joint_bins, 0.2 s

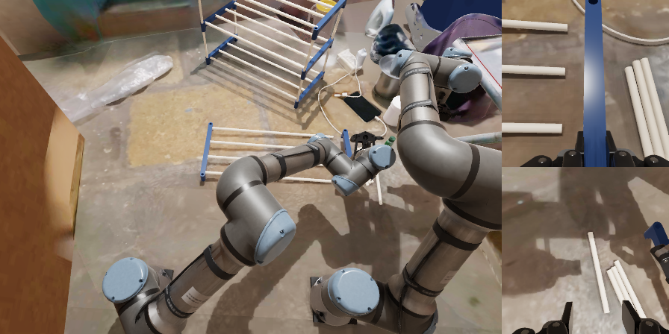R joints -106 -119 -68 -107 91 -182, 516 -588 205, -40 14 -91, 25 97 3, 48. L joints -143 -144 -60 -46 112 -50, 508 -419 67, 49 -4 -87, 0 -100 4, 21. Camera -118 -30 1004, 53 2 -85, 5 -100 1

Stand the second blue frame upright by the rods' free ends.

128 127 129 127 129 127 140 128 127 128 129 128 128 0
